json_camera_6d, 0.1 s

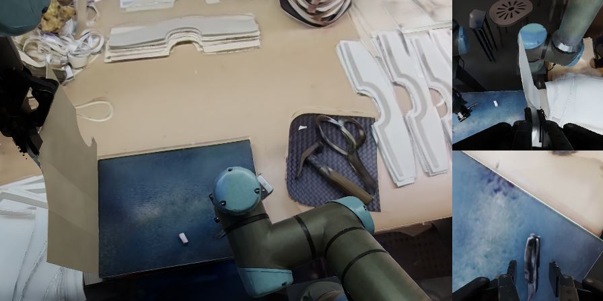R 16 170 835, 0 35 94, 65 71 -27, 42. L -262 -13 468, 4 73 69, -100 9 -3, 9. Camera 899, 0 -35 -94
{"right": {"position": [0.016, 0.170, 0.835], "rotation": [0.761, -0.608, 0.226, 0.649, 0.712, -0.268], "gripper": 0.042}, "left": {"position": [-0.262, -0.013, 0.468], "rotation": [0.086, 0.683, -0.726, -0.995, 0.091, -0.032], "gripper": 0.009}}

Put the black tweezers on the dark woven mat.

{"right": {"position": [0.016, 0.174, 0.846], "rotation": [0.761, -0.608, 0.225, 0.649, 0.713, -0.268], "gripper": 0.042}, "left": {"position": [-0.262, -0.013, 0.468], "rotation": [0.086, 0.682, -0.726, -0.995, 0.091, -0.032], "gripper": 0.000}}
